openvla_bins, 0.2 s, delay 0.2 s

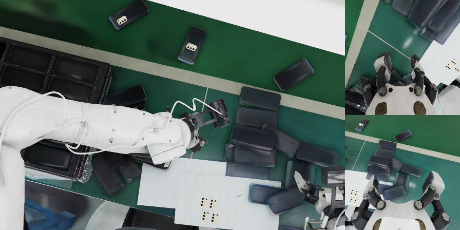R 368 137 976, -3 -70 71, 100 -4 1, 120. L 72 44 1089, 39 -3 92, 37 92 -12, 50. Camera 1148, 0 -17 -99

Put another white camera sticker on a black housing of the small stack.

128 128 128 128 128 128 255 131 168 124 125 128 164 81
